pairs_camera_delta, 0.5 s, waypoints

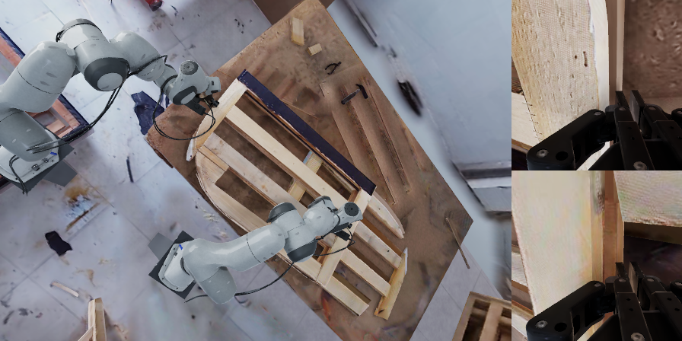R 458 293 1642, 7 35 93, -83 -49 25, 8. L -220 -324 1458, 10 20 97, -82 -54 20, 9. Camera 1405, 43 -11 -90

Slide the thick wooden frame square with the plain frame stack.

R: position x=+13 y=+11 z=+4 rotation rx=-0.3 ry=+0.6 rz=-0.2 | L: position x=+14 y=+9 z=+3 rotation rx=-0.2 ry=+0.5 rz=-0.1 grip=-1
